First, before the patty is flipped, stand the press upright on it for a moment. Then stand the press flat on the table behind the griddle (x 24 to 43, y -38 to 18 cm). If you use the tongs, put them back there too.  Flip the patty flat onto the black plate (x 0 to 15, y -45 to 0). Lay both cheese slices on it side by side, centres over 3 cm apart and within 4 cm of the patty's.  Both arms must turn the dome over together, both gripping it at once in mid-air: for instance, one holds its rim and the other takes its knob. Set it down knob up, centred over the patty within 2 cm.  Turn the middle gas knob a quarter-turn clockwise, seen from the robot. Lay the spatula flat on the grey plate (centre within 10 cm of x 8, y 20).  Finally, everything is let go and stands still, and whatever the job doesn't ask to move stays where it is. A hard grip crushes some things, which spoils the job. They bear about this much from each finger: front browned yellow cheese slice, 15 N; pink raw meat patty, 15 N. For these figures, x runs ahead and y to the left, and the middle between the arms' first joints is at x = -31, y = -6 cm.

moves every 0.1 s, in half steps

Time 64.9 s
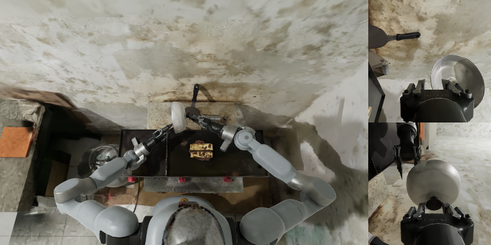C567 R509746363413516547481402498039e639727264 L491769357578473556467406500046e380738261

R509506487507492486490 L455522447498504509513
R511508487508490483490 L466516441499508511500e472468462
R514510482510488481490 L471514435500512515500e471460460
R516510483511490481490 L468510440500510516500
R516510483511490479490 L470508440500510516500
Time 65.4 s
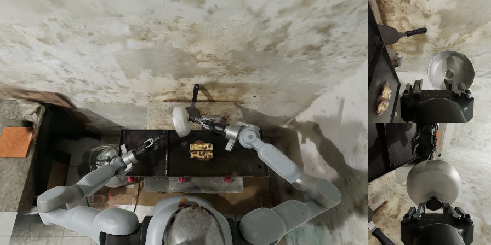C567 R512748360413525542468406488039e641723263 L481773344584482551478402502054e373728253

R514510482509488479490 L471510435500512515500
R514508484510488481490 L471512435498512515500
R514510484510490481490 L471514435498510517500
R516510483509490479490 L473514435498512517500
R514510482509488479490 L475514434498512517500
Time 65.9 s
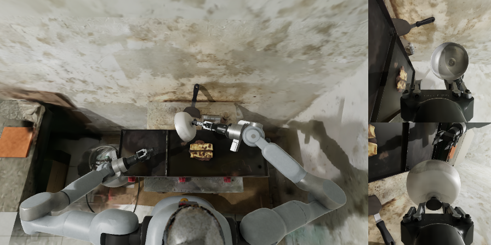C567 R516750356415538536453415476039e642719262 L473776328591496542494400504054e368714246

R514508484511488481490 L481518435500512516500
R514510484511490481490 L489524433500512516500
R514510484510490481490 L493526434498512517500
R514510482509488479490 L502532437499512519500
R516510483509488479490 L513536439499512519500
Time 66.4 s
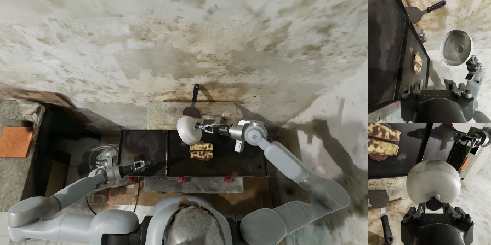C567 R521753352420551532440430462039e643716262 L470784310594514530513401504054e366703241

R514508484510490481490 L517536440499512519500
R514512484511490479490 L522538443500512516500
R513514480511488479490e505472503 L530540447500512516500
R511514481510488481490e505468503 L532540448498510515500
R511518481509490479490 L538540455499510513500
